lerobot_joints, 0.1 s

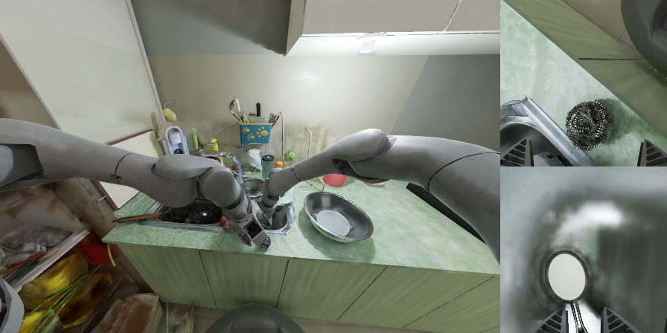R joints 44 -11 -134 -78 68 -34 21, 543 -28 -135, 13 13 -98, 99 -2 13, 25. L joints -50 55 110 -153 2 39 -54, 368 -9 86, 24 -33 -91, -47 78 -41, 83. Base. Camera 43 27 554, 87 -1 -49, -1 -100 0
{"right_j1.pos": 43.8, "right_j2.pos": -11.4, "right_j3.pos": -133.7, "right_j4.pos": -78.0, "right_j5.pos": 67.7, "right_j6.pos": -34.1, "right_j7.pos": 20.6, "right_grip.pos": 21, "left_j1.pos": -49.8, "left_j2.pos": 54.8, "left_j3.pos": 110.0, "left_j4.pos": -152.5, "left_j5.pos": 1.6, "left_j6.pos": 39.0, "left_j7.pos": -53.8, "left_grip.pos": 69, "forward.pos": 0.0, "left.pos": 0.0, "turn_left.pos": 0.0}

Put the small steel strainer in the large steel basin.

{"right_j1.pos": 43.7, "right_j2.pos": -11.4, "right_j3.pos": -133.7, "right_j4.pos": -77.8, "right_j5.pos": 67.7, "right_j6.pos": -34.1, "right_j7.pos": 20.6, "right_grip.pos": 22, "left_j1.pos": -49.8, "left_j2.pos": 54.8, "left_j3.pos": 110.0, "left_j4.pos": -152.5, "left_j5.pos": 1.6, "left_j6.pos": 39.0, "left_j7.pos": -53.8, "left_grip.pos": 71, "forward.pos": -0.1, "left.pos": 0.1, "turn_left.pos": 0.0}
